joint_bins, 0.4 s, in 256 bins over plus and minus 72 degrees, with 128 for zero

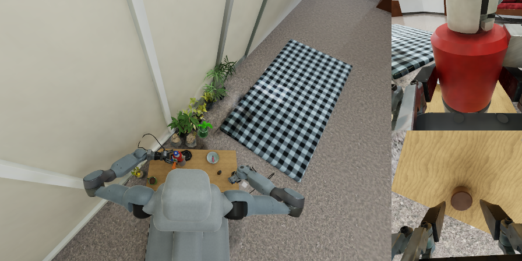R joints -55 15 -29 106 -32 -7 -48, 214 -378 108, 0 0 -100, 86 51 0, 49. L joints 29 -23 46 -92 -57 -32 54, 326 89 359, 1 -99 -13, -100 -1 2, 68. Camera -4 -20 1557, 42 -1 -91, 2 -100 2

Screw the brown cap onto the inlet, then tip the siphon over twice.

128 131 127 125 126 128 129 123 128 128 128 128 128 128 128 67
